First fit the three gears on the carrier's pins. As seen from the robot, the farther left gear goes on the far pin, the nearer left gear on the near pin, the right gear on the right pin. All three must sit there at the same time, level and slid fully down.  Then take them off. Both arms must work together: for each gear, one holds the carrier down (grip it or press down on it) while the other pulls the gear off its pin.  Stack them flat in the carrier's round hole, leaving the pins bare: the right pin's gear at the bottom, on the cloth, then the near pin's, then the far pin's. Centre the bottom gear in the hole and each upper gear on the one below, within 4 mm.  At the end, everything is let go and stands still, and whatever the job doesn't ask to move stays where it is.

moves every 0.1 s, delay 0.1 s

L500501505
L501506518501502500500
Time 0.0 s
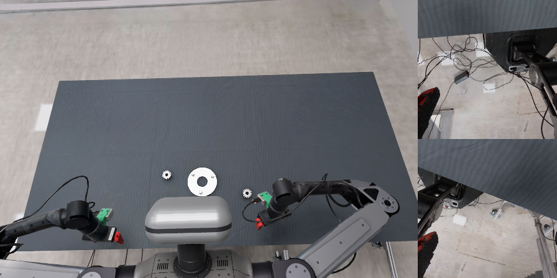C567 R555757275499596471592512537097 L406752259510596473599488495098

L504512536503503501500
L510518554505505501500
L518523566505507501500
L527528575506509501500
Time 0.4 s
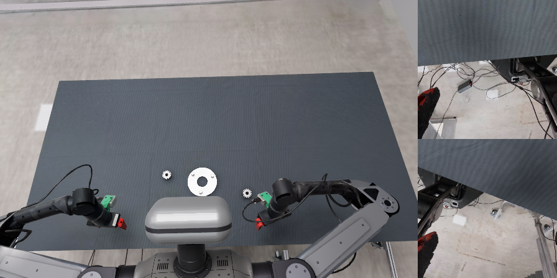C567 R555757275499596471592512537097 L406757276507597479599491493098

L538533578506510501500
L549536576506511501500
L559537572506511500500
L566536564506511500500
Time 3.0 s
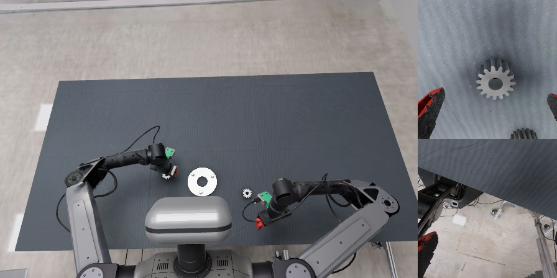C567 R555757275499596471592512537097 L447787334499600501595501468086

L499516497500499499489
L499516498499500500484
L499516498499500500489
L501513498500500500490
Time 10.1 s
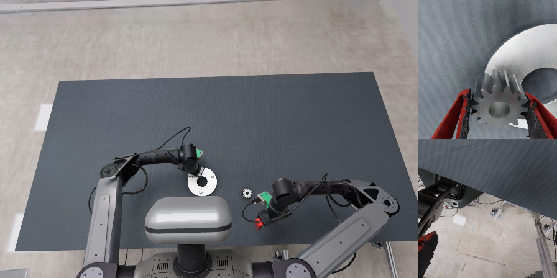C567 R555757275499596471592512537097 L477789334500600500592500460042

L501513497
L501510497
L501509497
L501511498
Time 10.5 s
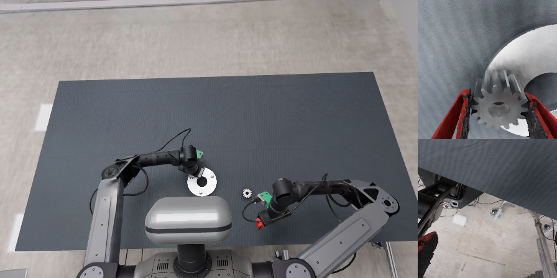C567 R555757275499596471592512537097 L477792334499600500592501460042

L501509497
L502507497
L502507498
L502506498500501500514
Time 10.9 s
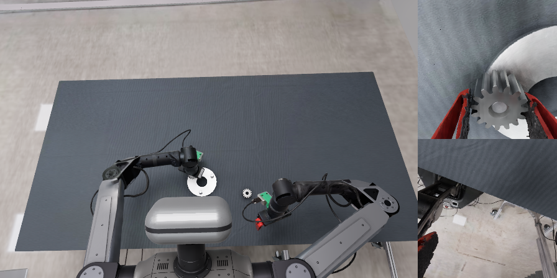C567 R555757275499596471592512537097 L477794334499600500592501460042

L502504497500500500514
L502503497500500499510
L501503497
L500503498
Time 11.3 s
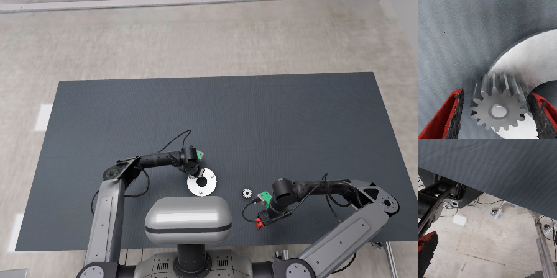C567 R555757275499596471592512537097 L477794335499600501592501460054

L501503498
L501502498
L500499498499500500506
L500496498499500500506
L500492499500500500509
L500490499500500500507
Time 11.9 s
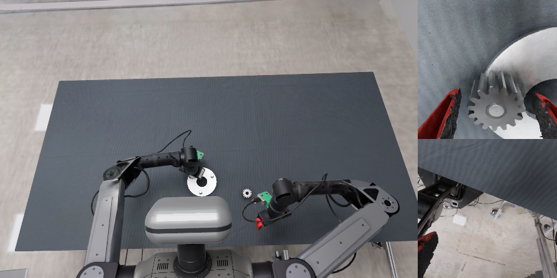C567 R555757275499596471592512537097 L478794334500600500592500460061

L499489501
L498488502
L497488502
L497487502
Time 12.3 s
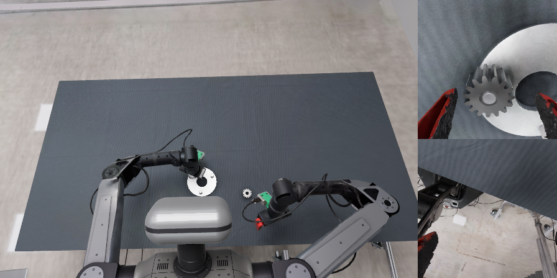C567 R555757275499596471592512537097 L479791333501600500592499460066

L497490502
L497491502
L497492501
L497494501
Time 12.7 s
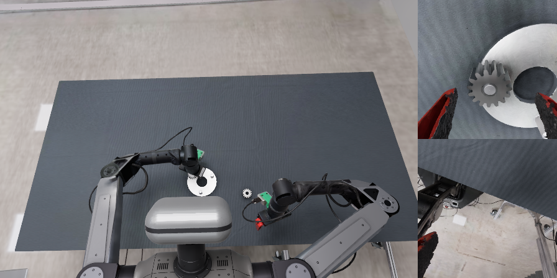C567 R555757275499596471592512537097 L478788334501600500591499460066

L497496501
L497498501
L498498501
L497499501
L497499501
L498499501
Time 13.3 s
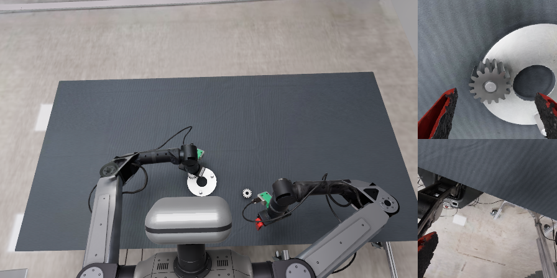C567 R555757275499596471592512537097 L478787334501600500592500460066

hold
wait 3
L496501496499498500500
L486503486498494500500
L472505472497489500500
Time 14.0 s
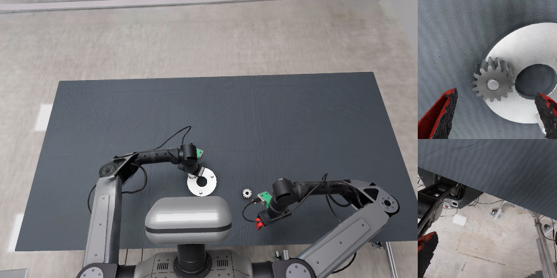C567 R555757275499596471592512537097 L477786333500600500593500462066

L458507461496484501500
L449508452494481502500
L447507449494480502500
L451504450495482501500
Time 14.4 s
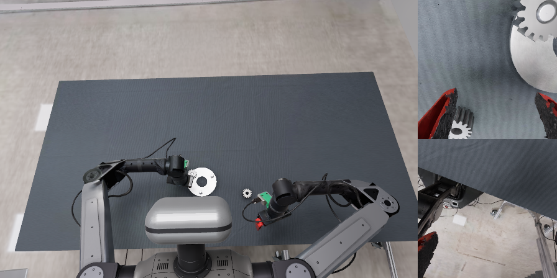C567 R555757275499596471592512537097 L464787317500600495599499485066

L459502457496486501500
L472501471497491501500
L486502487499496501500
L495502496
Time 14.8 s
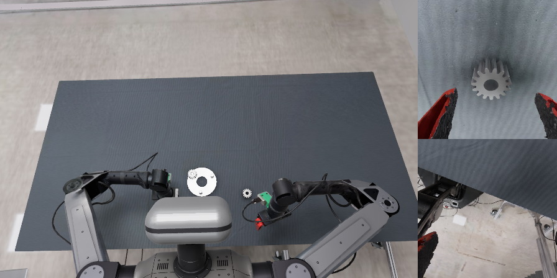C567 R555757275499596471592512537097 L451787303500600490600500502066

L500502498
L502501498
L501501498
L501501499
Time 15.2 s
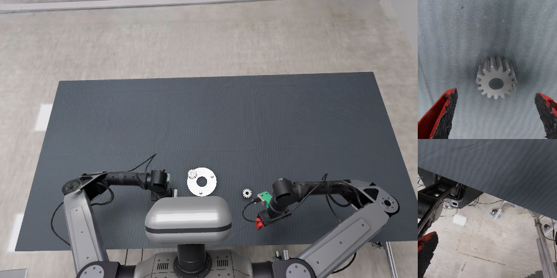C567 R555757275499596471592512537097 L450787303500600490600500503066

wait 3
L501503499
L501507498
L501511497499500500495
L501514497499500500495
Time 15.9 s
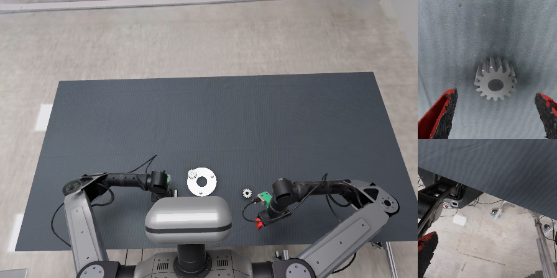C567 R555757275499596471592512537097 L451789302500600491600500503065

L501515498499500500494
L501515498
L502513499
L502510499
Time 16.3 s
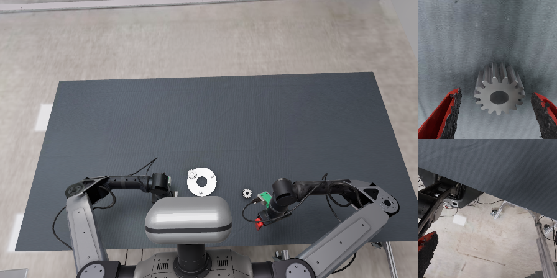C567 R555757275499596471592512537097 L450794302499600490600501502059

L502507499
L502505500
L502503500500500499466
L502501501500500499466
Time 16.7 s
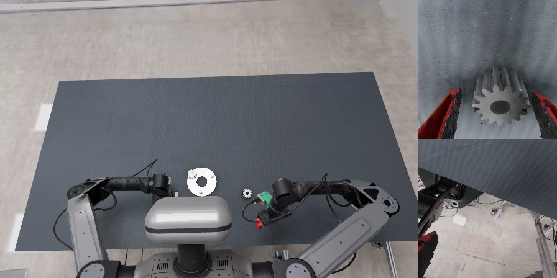C567 R555757275499596471592512537097 L450796301499599490600501503052

L501501500500500500480
L501500500500500500484
L501500500500500500484
L501501500500500500484
L501498500
L501496500
L506492502
L511488504
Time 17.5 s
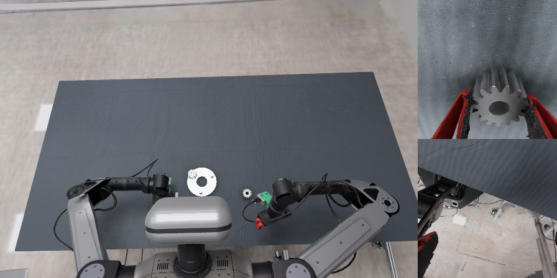C567 R555757275499596471592512537097 L451796301500599489600501503042

L524481509
L533475514
L542470517
L548467518502502499490
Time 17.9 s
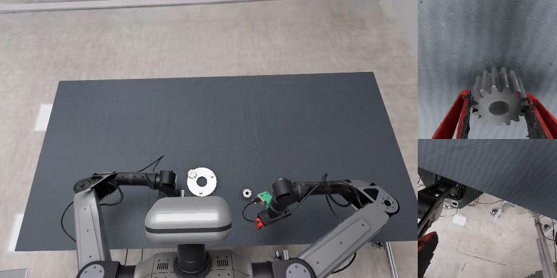C567 R555757275499596471592512537097 L459790303500599488600500504042

L546468518502502499490
L543470516502502500490
L532476512
L525481509502502499490
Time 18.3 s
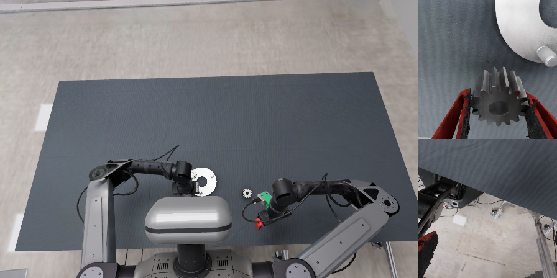C567 R555757275499596471592512537097 L474781309500599488600500503042

L517489507
L512494506
L508497503
L507499502
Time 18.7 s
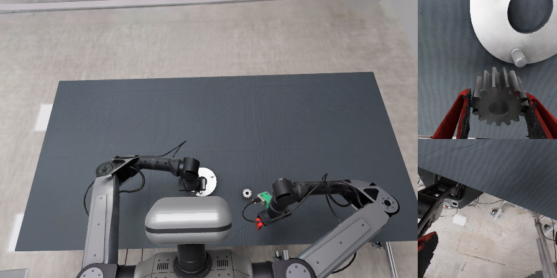C567 R555757275499596471592512537097 L480778311500599489600500502042

L506502503
L506504503
L505504501
L505503500
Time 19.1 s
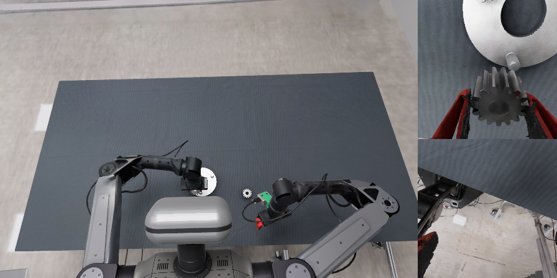C567 R555757275499596471592512537097 L482779312500599489600501503042

L504503501
L503503501
L503503501
L503503501
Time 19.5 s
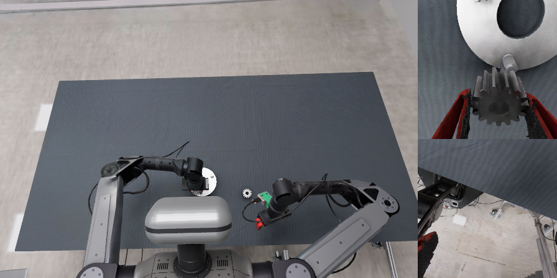C567 R555757275499596471592512537097 L483781312500599489600501503042

L503502501
L502501500
L502501500
L502501501
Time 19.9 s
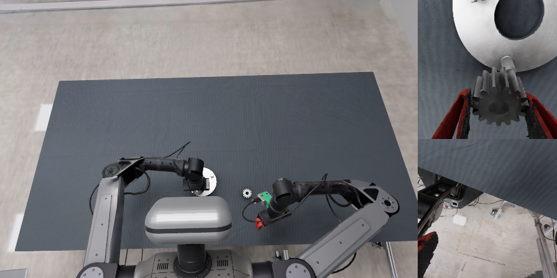C567 R555757275499596471592512537097 L484782312500599489600501503042

L502501501
L502501501
L502501501
L502501501
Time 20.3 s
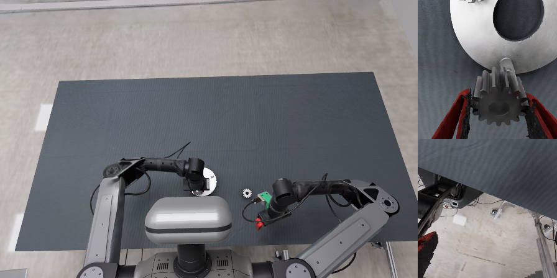C567 R555757275499596471592512537097 L484783312500599489600501503042

L502501500
L502501500
L502501501
L502501501
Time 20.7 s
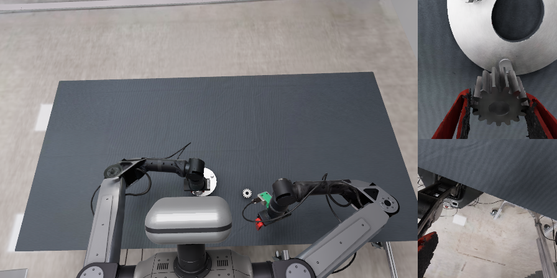C567 R555757275499596471592512537097 L484784312500599489600501503042

L502501501
hold
hold
hold
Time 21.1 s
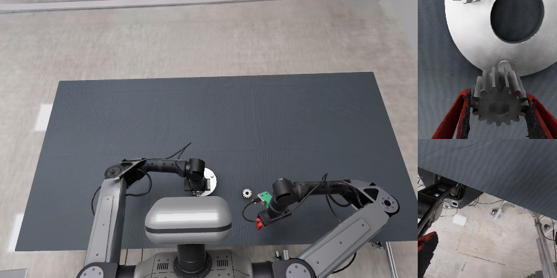C567 R555757275499596471592512537097 L485785312500599489600500503042

L501499501
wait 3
L503501500
L505503500
L506505499
L505506497
L503506496
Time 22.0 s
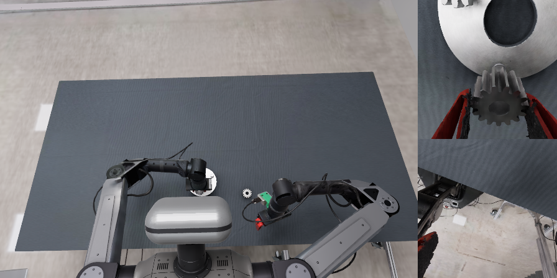C567 R555757275499596471592512537097 L486786313500599490600500503042

L502505497
L501505498
L500504498
L500504497
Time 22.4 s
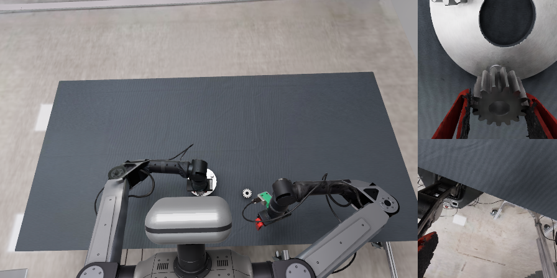C567 R555757275499596471592512537097 L487787313500599490600500502042

L500505498
L500506498
L500507498
L500509498
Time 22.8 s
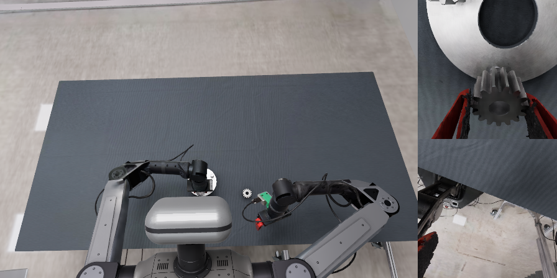C567 R555757275499596471592512537097 L487789312500599490600500502042

L500511498
L500508497
L500508498
L500509498
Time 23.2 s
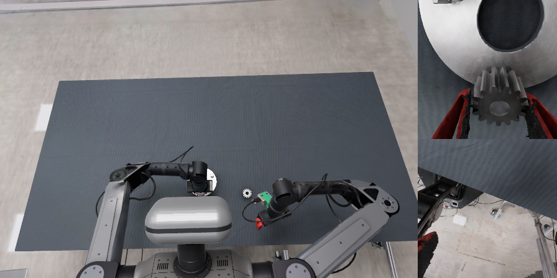C567 R555757275499596471592512537097 L487791312500599490600500502042

L500508498
L500506498
L500505498
L500504498500500500514
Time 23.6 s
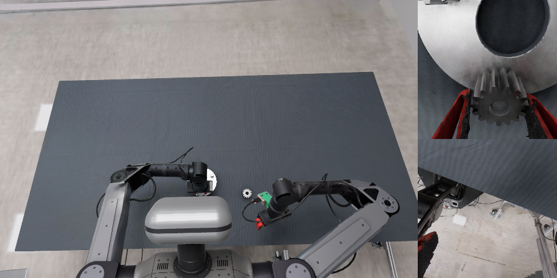C567 R555757275499596471592512537097 L487794313500599490600500502042

L500503498500500500514
L500502498500500500511
L500501498
L500501498
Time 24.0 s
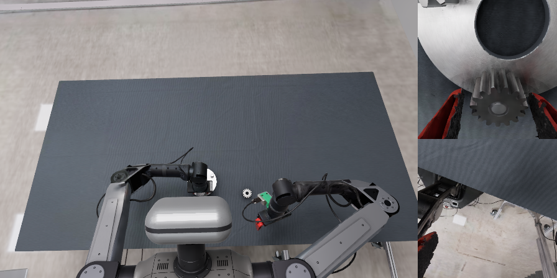C567 R555757275499596471592512537097 L487794313500600490600500502054

L500501498
hold
L499498499
L499495500
L499492500
L499490500
L499488501
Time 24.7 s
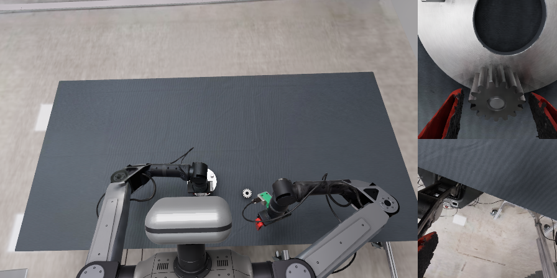C567 R555757275499596471592512537097 L488793312500600490600500502055

L499491501
L499492501
L498492501
L498494501
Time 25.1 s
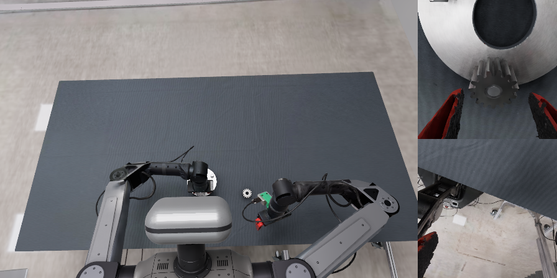C567 R555757275499596471592512537097 L488790312501600490600499502055

L498497501
hold
hold
hold
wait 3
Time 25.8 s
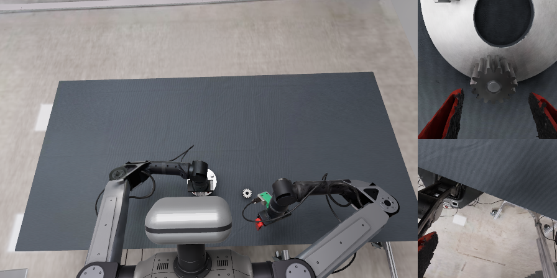C567 R555757275499596471592512537097 L488789312501600490600499502055

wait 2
R498504506501501500500
R492514521504503499500
R485526540508506499500
R478538552511507499500
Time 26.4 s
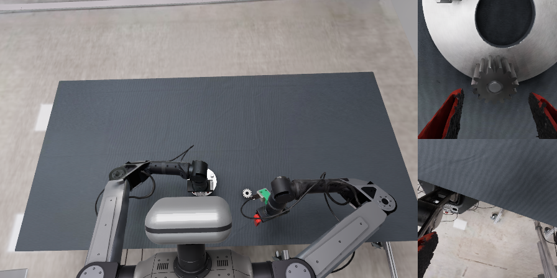C567 R553760282498597476593510534097 L488789312501600490600500502055

R475545557512508498500
R472548554511508498500
R472545546510507499500
R476537534508505499500
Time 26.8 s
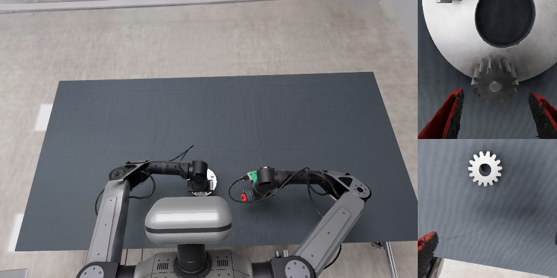C567 R544777305499600494597502524097 L488789312501600490600500502055

R484524519505503499500
R492511507
R497503501
hold
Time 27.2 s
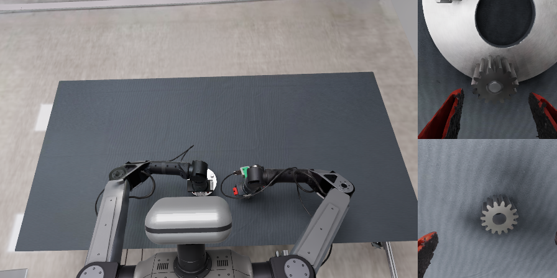C567 R539785312499600500598501520097 L488789312501600490600500502055

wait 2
R501504501500500500494 L500499500501501500500
R502507500500500500494 L500498500503502499500
R502510499500500500487 L499497502506503497500
R502512499500500500490 L497497503508504497500
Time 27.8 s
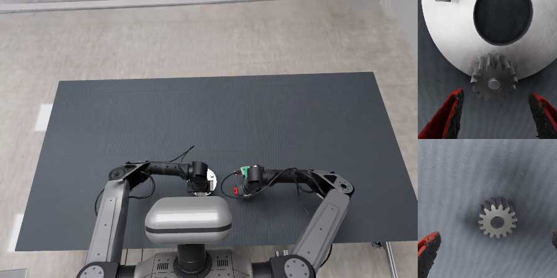C567 R539787312500600501598500519090 L488788312502600493600498500055

R502514500500500500485 L495498503508504497496
R501514499499499500489 L494499501508504497500
R501514499499499500485 L493500502508504496491
R500513499500500500490 L493501501508504496492
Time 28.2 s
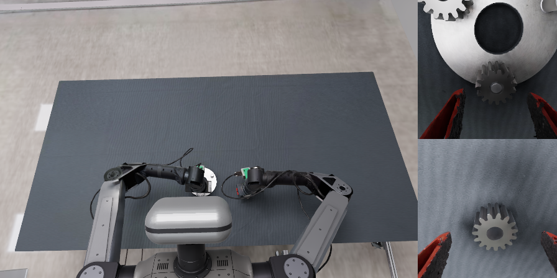C567 R540792312500600500598500519071 L487786314506600505600494494050

R499511499500500501490 L493502501508504497489
R498508499500499501494 L494503500507505497493
R499506500500499500494 L494503499507505497490
R499504499 L494503500507504496493
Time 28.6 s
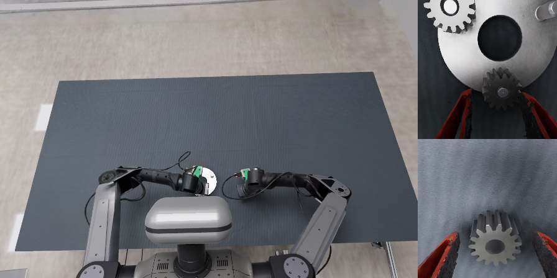C567 R540796312500600501598500519058 L485786315511598517599491487037

R498502499500499500467 L493503499507504496490
R498501499500499500469 L493503500508504497493
R499500500500499500482 L493503500508504497490
R499500500500499500484 L494504499507504497493
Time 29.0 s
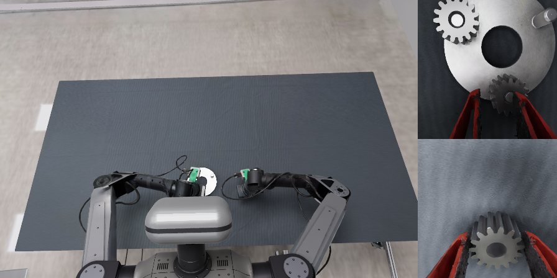C567 R540797312500600501598500519042 L483785316517594528597489479025

R498500500500499500484 L493504499507504497489
R499500500500500500484 L494504499507504496492
R499498500 L494505499507504496492
R499496500 L494505499507504497495
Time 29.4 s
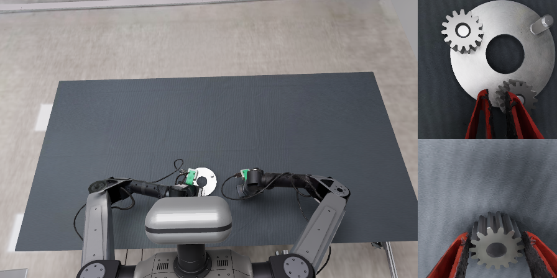C567 R540797312500600501598500519042 L481785318523590538595488472012

R496493502 L494505498507504497490
R492490504 L495504498506504496492
R492491505 L495505497503503498500
R491490507 L495504498502502499500
